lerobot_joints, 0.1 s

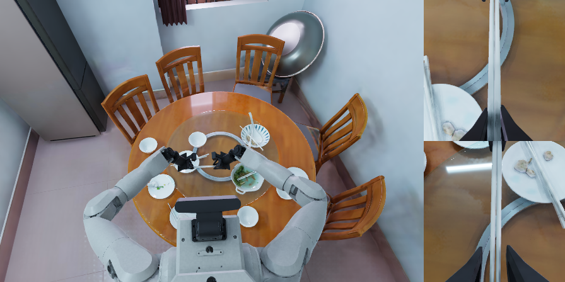R joints -56 -41 80 79 -31 -15 51, 612 -60 143, -1 68 -74, 100 0 -1, 24. L joints 52 42 -72 -81 21 20 55, 613 80 144, 0 -61 -79, -100 0 0, 11. Camera -82 3 1459, 56 -3 -83, -6 -100 0
{"right_j1.pos": -56.3, "right_j2.pos": -41.3, "right_j3.pos": 79.8, "right_j4.pos": 79.3, "right_j5.pos": -30.5, "right_j6.pos": -14.8, "right_j7.pos": 50.7, "right_grip.pos": 26, "left_j1.pos": 51.8, "left_j2.pos": 41.6, "left_j3.pos": -72.2, "left_j4.pos": -80.7, "left_j5.pos": 21.5, "left_j6.pos": 19.7, "left_j7.pos": 55.0, "left_grip.pos": 12}

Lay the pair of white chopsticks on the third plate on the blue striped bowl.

{"right_j1.pos": -56.3, "right_j2.pos": -41.4, "right_j3.pos": 79.8, "right_j4.pos": 79.2, "right_j5.pos": -30.4, "right_j6.pos": -14.5, "right_j7.pos": 50.8, "right_grip.pos": 0, "left_j1.pos": 51.8, "left_j2.pos": 41.6, "left_j3.pos": -72.2, "left_j4.pos": -80.7, "left_j5.pos": 21.5, "left_j6.pos": 19.7, "left_j7.pos": 55.0, "left_grip.pos": 0}
